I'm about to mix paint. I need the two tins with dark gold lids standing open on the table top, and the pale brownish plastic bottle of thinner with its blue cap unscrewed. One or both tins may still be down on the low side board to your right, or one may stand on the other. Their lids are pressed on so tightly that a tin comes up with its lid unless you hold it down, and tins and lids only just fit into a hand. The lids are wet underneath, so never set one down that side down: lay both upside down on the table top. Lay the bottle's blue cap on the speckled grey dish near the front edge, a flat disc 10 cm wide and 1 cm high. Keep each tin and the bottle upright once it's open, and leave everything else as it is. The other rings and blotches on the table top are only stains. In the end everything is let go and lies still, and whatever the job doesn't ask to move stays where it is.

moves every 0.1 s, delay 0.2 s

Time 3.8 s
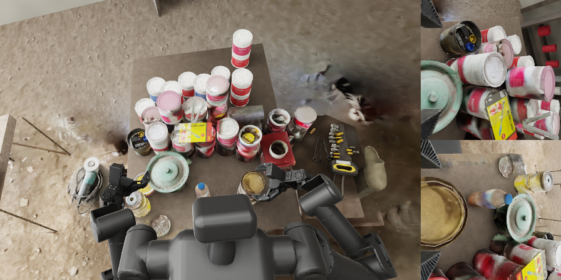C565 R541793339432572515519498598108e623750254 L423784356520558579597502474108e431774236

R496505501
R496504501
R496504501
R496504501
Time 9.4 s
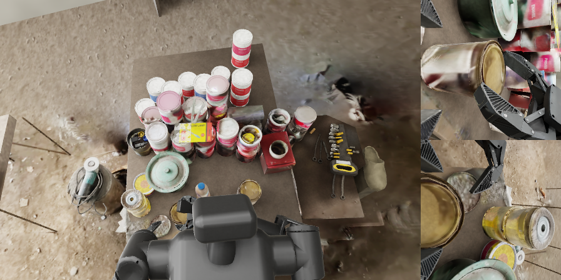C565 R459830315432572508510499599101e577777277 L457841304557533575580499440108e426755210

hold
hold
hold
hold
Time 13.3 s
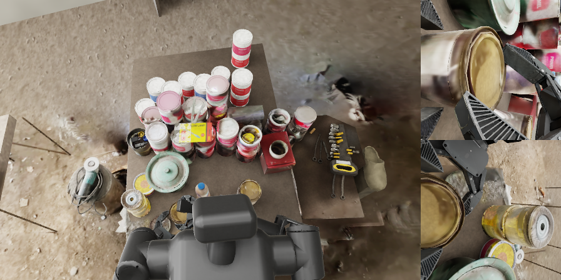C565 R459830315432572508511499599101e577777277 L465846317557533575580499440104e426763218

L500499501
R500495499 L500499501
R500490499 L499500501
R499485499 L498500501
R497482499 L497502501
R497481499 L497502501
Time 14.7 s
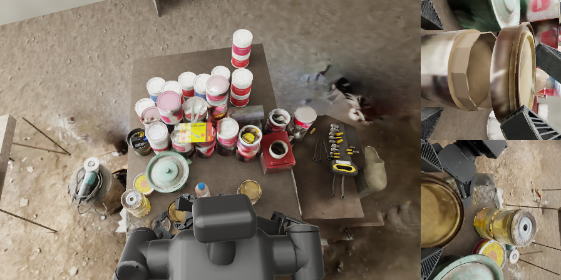C565 R458818314431572508510499599101e575777280 L465846317557533575580499440104e426762218

R501495503
R501497503
R501499502e502498505
R501500503
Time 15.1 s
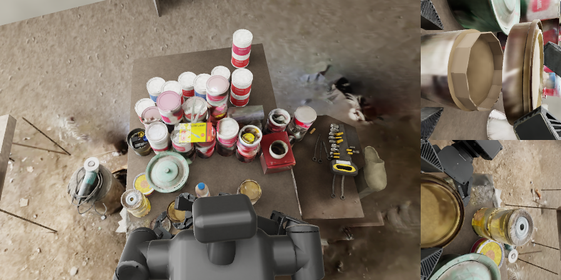C565 R458816314431572508510499599101e575777281 L465846317557533575580499440104e426762218

R502501505
R502501503
R502502503
R501502502
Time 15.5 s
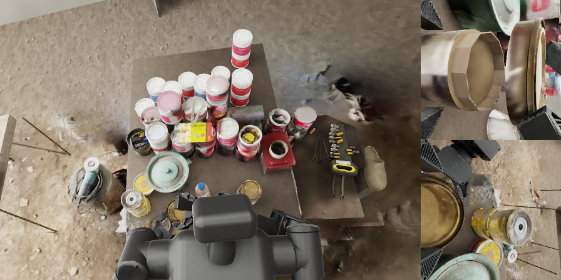C565 R458816314431572508510499599101e575777282 L465846317557533575580499440104e426762218

R501501501
hold
hold
hold
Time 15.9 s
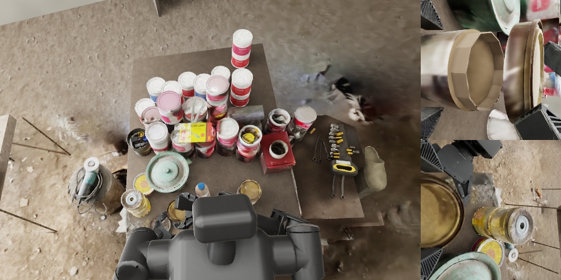C565 R458816315432572508510499599101e575777281 L465846317557533575580499440104e426762218

hold
R504489502497502504490 L500500500500500500514
R509479504495503507490
R515473508493504510490
R518470508491504513490 L499503499
R515480508494504509490 L499503498
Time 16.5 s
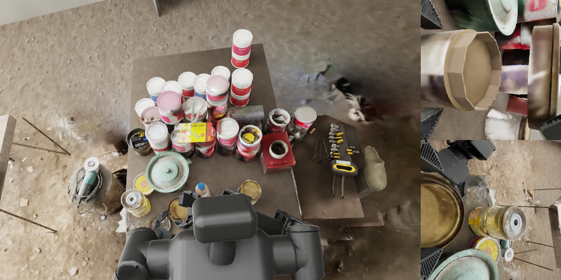C565 R461811315427568506513505599101e578777279 L466845317557532575580499440106e426762218

R517482508493505509490 L491498488
R519475506490504513490 L483493478
R516486508494504508490 L486496483
R513492508496504506490 L486490485500501500500
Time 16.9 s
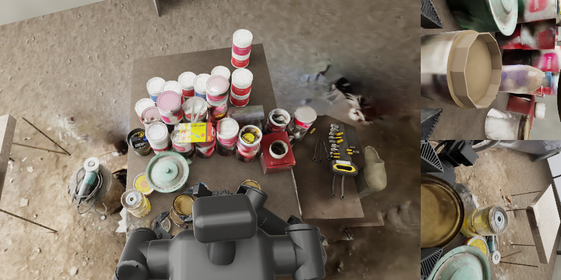C565 R466800318417555502515519597101e585776272 L464844315558532575580498440107e425761217

R512487504494503508490 L483480482501502499500
R517487507493504509490 L478479477501502499500
R517487508493503509490 L485474485502504498500
R517490508493504509490 L489469494502505497500
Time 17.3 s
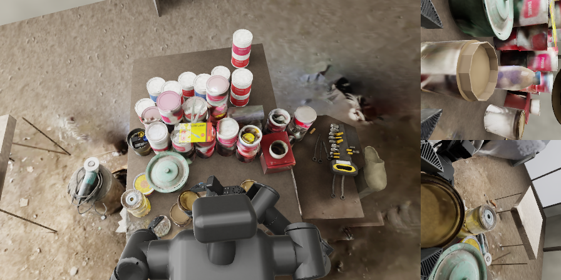C565 R473793320410543502517530594101e589776264 L457837307560530574578498438107e419754213

R517490508494504509490 L492464499503506497500
R511496504496502505490 L495479498501504499500
R511497505495503505490 L496479500502504498500
R513493505494503508490 L496470501502505497500
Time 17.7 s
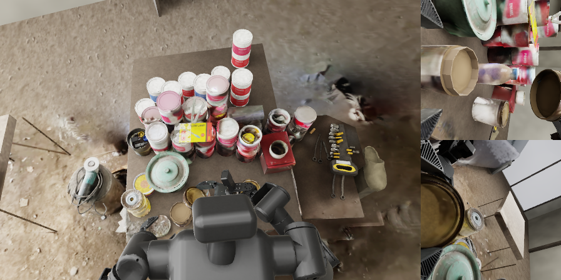C565 R478789323406533503516540590101e591775257 L454825305566525571574497433107e412747211

R517493507493504509490 L495464503503506497500
R511497505495502506490 L497479501502504498500
R511497505495502506490 L501479503502504498500e494493500
R513494506494503508490 L505471505503506496500
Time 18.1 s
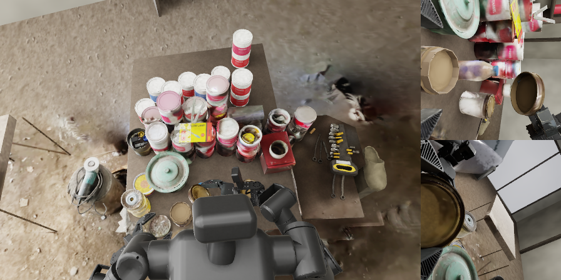C565 R483786325403523503515548587101e591774253 L453815306571520568570496428107e407742211

R517495508493504509490 L505465507504507496500
R511497505496503505490 L503480503502504498500
R511498505496503505490 L509483505502504498500
R513494505494503509490 L517478508502506496500
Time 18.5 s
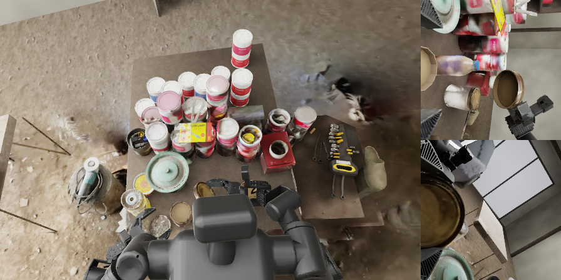C565 R488784327401513505512556582101e591774249 L455804308577513563564496423107e403739213

R517496508493503509490 L521472511504508495500
R511499505496502505490 L513483507502505497500
R511499505496503506490 L516488508502504498500
R514495505494503509490 L525486511502505497500
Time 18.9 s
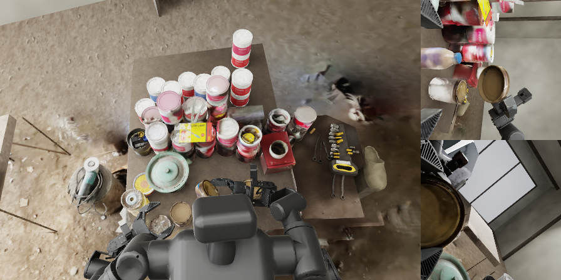C565 R493782329400503508509563577101e590774246 L461795312582507557557495418107e400739215

R517496508492503509490e504498497 L530482513504506496500
R511498505495502505490e506497500 L518489508503504498500e504511505
R511501505496502505490 L520492508502504498500e506513505
R514496506494503508490 L527491512502504497500
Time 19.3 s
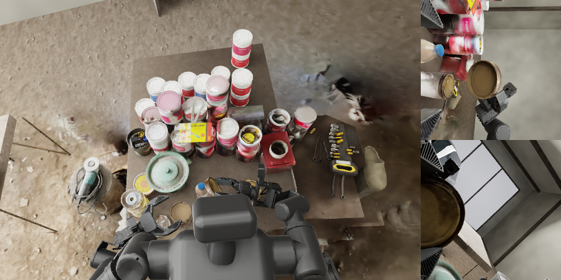C565 R498779331401493512504570572101e590773245 L470789316586501552552496414107e400742219

R517496508493504509490 L533488514503506496500
R511498504496502506490 L520493509502504498500
R510499504496502506490e505498499 L520492509502503498500
R514495506494503508490e505498498 L528492511502504497500
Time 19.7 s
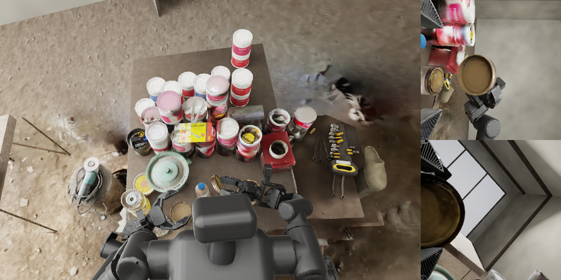C565 R504778334403483516498575566101e590773244 L480785320589496546545497411107e402749223

R517499506493503508490 L533489514503505496500
R511499504496502505490 L520493509502503498500
R510498504495502506490 L520492509503503498500e512516509
R514495506494503509490 L528492511503504497500e517522512
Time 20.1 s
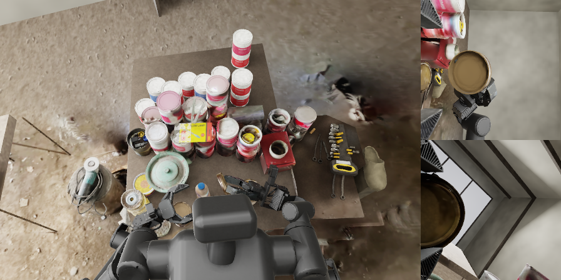C565 R509776336406475521493579561101e590773243 L491782324591491541541497409107e406756228

R517497507493503509490e503498498 L533490515503505496500
R510499504495502505490e507497500 L520495509501503498500
R510500504496502505490 L520495509501502499500
R513496504494502509490 L528494511501503499500
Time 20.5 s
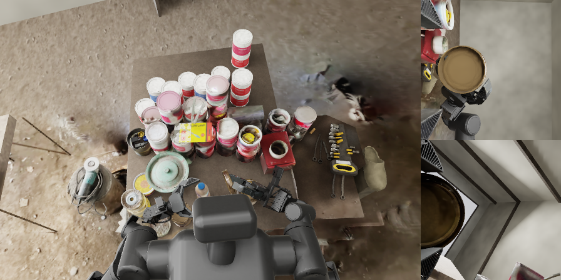C565 R514774338410467527486583555101e590773242 L501779329593486535535499406107e411763233

R515497506493503509490 L531490512502503498500
R511498504496502505490 L520493508502502498500
R509499503497502504490e505498499 L517497506
R509498503496502505490e506497500 L517499506
